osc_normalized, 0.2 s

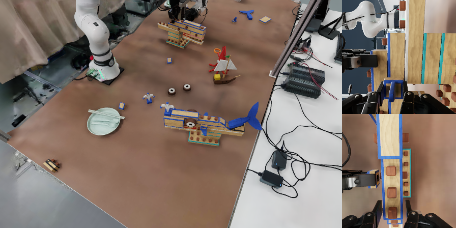R 213 19 173, 0 0 -100, -5 -100 0, 42. L 256 63 131, -5 -100 -2, -1 2 -100, 31. Camera 838 -1160 901, -28 50 -82, 88 48 -1

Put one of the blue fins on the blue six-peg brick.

[0.000, 0.000, 0.000, 0.000, 0.000, 0.000, 0.04, 0.002, 0.001, 0.002, 0.000, 0.000, 0.000, 0.99]
